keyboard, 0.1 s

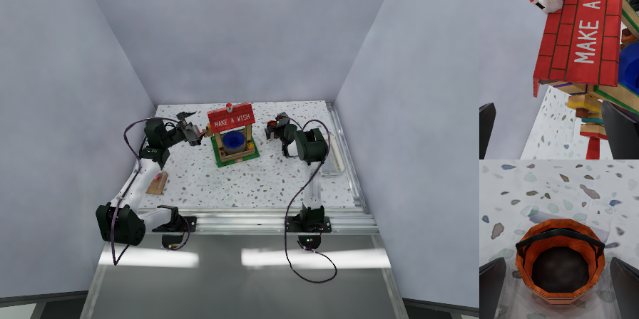R 148 901 754, -39 13 91, 92 -1 39, 84. L -204 631 557, 77 12 63, 37 71 -59, 85. Camera 932, -4 86 51, 100 5 0

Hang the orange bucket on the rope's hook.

R> a1 x40
